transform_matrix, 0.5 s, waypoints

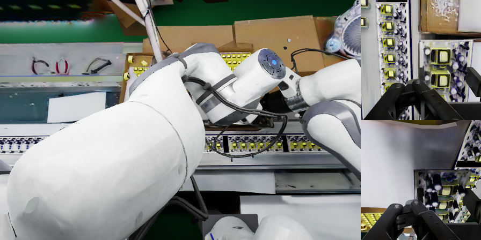R 422 -285 82, 1 52 -86, -100 0 -1, 58. L 423 -145 98, 4 24 -97, 100 0 4, 58. Camera 191 -54 762, 29 1 -96, 0 -100 -1
right matrix: 0.006 -1.000 0.008 0.422 -0.855 -0.001 0.518 -0.285 -0.518 -0.010 -0.855 0.082; gripper: 0.058
left matrix: -0.010 0.999 0.040 0.423 0.970 0.000 0.243 -0.145 0.243 0.041 -0.969 0.098; gripper: 0.058

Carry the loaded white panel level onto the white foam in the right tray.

right matrix: 0.009 -1.000 -0.009 0.500 -0.847 -0.012 0.531 -0.312 -0.531 0.002 -0.847 0.077; gripper: 0.018
left matrix: -0.016 1.000 -0.012 0.498 0.969 0.018 0.248 -0.171 0.248 -0.008 -0.969 0.075; gripper: 0.018
